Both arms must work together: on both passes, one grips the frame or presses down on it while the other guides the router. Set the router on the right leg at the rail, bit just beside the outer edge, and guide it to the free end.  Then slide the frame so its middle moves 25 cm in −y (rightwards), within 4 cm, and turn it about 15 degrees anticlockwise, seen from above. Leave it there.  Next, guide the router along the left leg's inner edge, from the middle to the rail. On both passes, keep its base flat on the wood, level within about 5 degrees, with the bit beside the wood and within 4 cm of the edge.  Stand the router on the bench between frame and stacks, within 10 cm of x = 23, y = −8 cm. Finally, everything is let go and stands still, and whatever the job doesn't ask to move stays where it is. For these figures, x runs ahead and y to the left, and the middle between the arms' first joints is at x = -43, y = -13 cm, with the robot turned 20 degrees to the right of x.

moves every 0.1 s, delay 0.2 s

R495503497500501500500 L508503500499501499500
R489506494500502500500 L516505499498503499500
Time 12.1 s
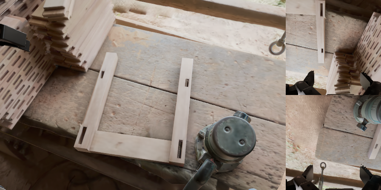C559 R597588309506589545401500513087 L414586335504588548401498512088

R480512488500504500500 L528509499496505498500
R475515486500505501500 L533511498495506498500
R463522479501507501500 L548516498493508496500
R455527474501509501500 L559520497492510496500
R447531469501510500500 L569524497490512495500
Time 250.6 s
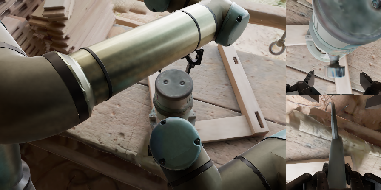C559 R507654292506597524400506501034 L510648355480594473402480503087

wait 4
R500502498 L499503499
R500502498 L499505499
R500503498500500499490 L498511497501500500494
R499503498 L498514495501500500494
R499504498501500499490 L496521492501500500487
R500504498 L495524492501500500493
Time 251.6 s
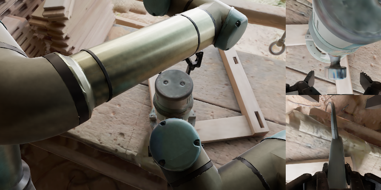C559 R507654292507597525400507501034 L510652353480594473402480503081

R500505498502500500490 L495523492501500500489
R500504498 L496519494
R500503498 L498512496501500501494
L498508498
L499504499
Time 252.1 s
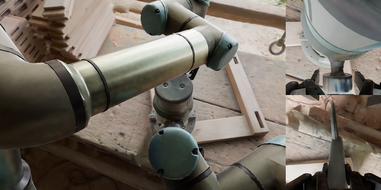C559 R507656291507596527400507502034 L508661350479594474402480503070

L499502500
hold
hold
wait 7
L500500500500500500460
L500500500500500500460
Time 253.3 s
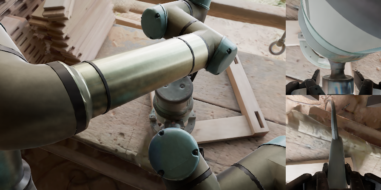C559 R507656291507596527400507502034 L508662350479594475402479503068

L500500500500500500460
L500500500500500500460
L500500500500500500460
L500500500500500500460
hold
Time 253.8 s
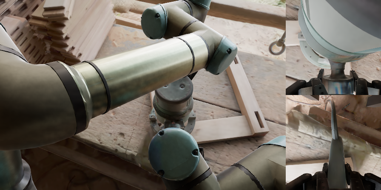C559 R507656291507596527400507502034 L508662350479594475402479503053

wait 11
R500501499501500500522
R500501499501500500522
R500501499500500500522
R500502499499500500514
R500502499
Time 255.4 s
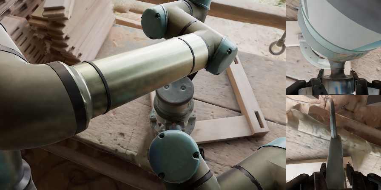C559 R507656291507596528400507502054 L508662350479594474402479503053

hold
hold
hold
hold
hold
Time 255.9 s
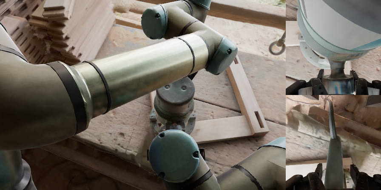C559 R507656291507596527400507502056 L508662350479594474402479503053

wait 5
R500501501502500500500
R500502501504500501500
R500502501506500501500
R500502502508500501500
R500503503509499501500
R500504503510499502500
R500505502510500502500
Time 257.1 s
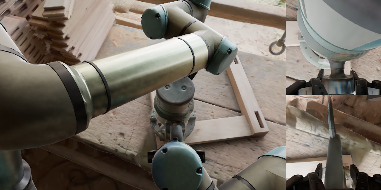C559 R507657292505593537400505502056 L508662350479594474402479503053

R500504502510500502500
R500504502510500501500
R500504502508500501500
R500504502507500501500
R500502501505500501500
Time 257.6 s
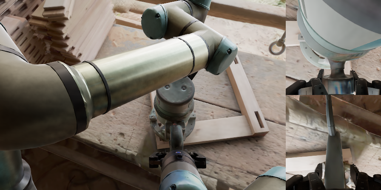C559 R507659293503586551400502502056 L508662350479594474402479503053

R500501501503500501500
hold
hold
hold
hold
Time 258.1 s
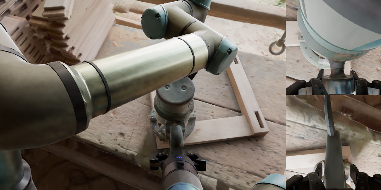C559 R507660293502584555400500503056 L508662350479594474402479503053

R501501500500500500491
R502500500500500500491
R503500500500500500492
R502499500
R501500499500500500460
R500500500500500500460
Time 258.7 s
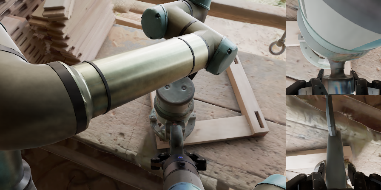C559 R508660293502584555400500503047 L508662350479594474402479503053

R500500500500500500460
R500500500500500500466
R500500500500500500465
R500500500500500500465
hold
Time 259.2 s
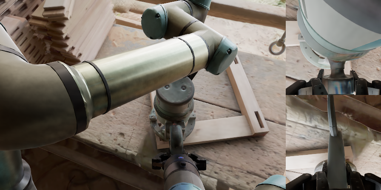C559 R508660293502584555400500503035 L508662350479594474402479503053

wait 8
R500497500 L500497500
R500494500 L500494500
R499485500 L499485501
R499478502 L500477502
R492475510502499500490 L492474510501499499490
R486477517502498499490 L485475518501498498490
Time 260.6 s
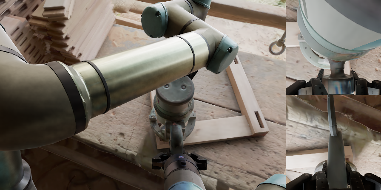C559 R508656293502584554400501503035 L507659349478594474402478503053

R478486526502497499490 L474484527502497498490
R475494530501497498490 L471491530502497498490
R472501532501497499490 L468498533502497498490
R472500533502497499490 L468498533502497498490
R473500533502497499490 L469499533502497498490
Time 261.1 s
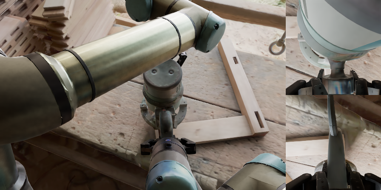C559 R499651303502583555400503499035 L496653360481595475402480499053

R473500533502497498490 L468498534502497498490
R473500533502497498490 L469498533501497498490
R472500533502497498490 L468499533501497498490
R472500533502497499490 L468499533502497498490
R472499533502497499490 L467499533502497498490
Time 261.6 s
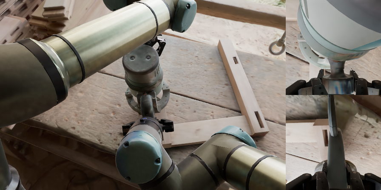C559 R486653318501582557400505494035 L481653375485596475402483494053

R473499533502497499490 L469498533502497498490
R472499533502497498490 L468499533502497498490
R472500533502497498490 L468499533502497498490
R472500533502497499490 L468499533502497498490
R474501532502497499490 L469500532501496498490
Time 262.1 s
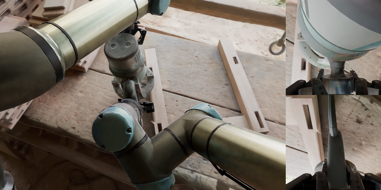C559 R474654333500581559401508489035 L466654389489597477402486489053

R475503531502496499490 L469502531501496498490
R482511524502495497490 L473509524502495497490
R487519519503494497490 L477515518503494496490
R496524510503494496490 L485520508504494496490
R500524506503494497490 L489521504503494496490
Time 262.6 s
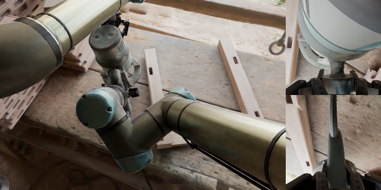C559 R464658345499579561402512483035 L452657401494597478402490482053

R504522502502495497490 L494520500503494497490
R504521502502495498490 L495517499502494497490
R504515501502497498490 L497512499502496498490
R502509501502497499490 L499506500502497498490
R501503501
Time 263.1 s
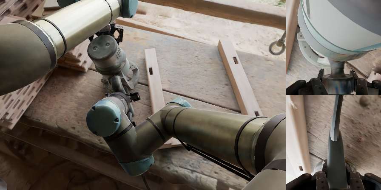C559 R465669346497578563405517475035 L448668401500598481404495473053

L500498501
L501496501
L501496501
R500498501 L501496501
R500498501 L501497502
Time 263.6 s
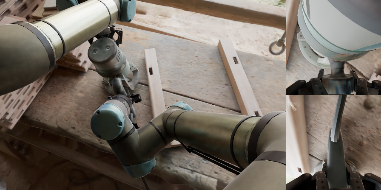C559 R465670346497577564405517474035 L448668401500598482404495472053

L501497501
L501498501
L501498501
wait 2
R500500500 L501500501
R500501500 L501501501
R500502500 L501502501
R500504500 L501503500
R500504499499500500535 L500503500500500500525
R500503499499500500535 L500503499499500500525
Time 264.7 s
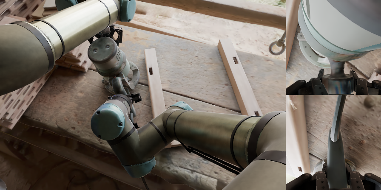C559 R465670347496577564405517474035 L448668401501599483404496472053

R500502499499500500535 L500502499499500500525
R500503499499500499527 L500502498499500500520
R500503499499500499514 L499504498499501500506
R500503499 L499504498
R501503499 L500502499
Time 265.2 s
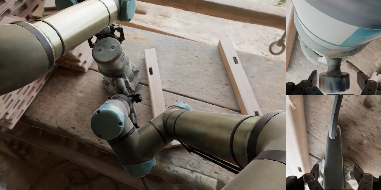C559 R465670347497577564405517474070 L448668401501598483404496472078

R501502499
hold
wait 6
R500495496 L500494501
R500489491 L500488502
R500474479501500500509 L500471505500500500505
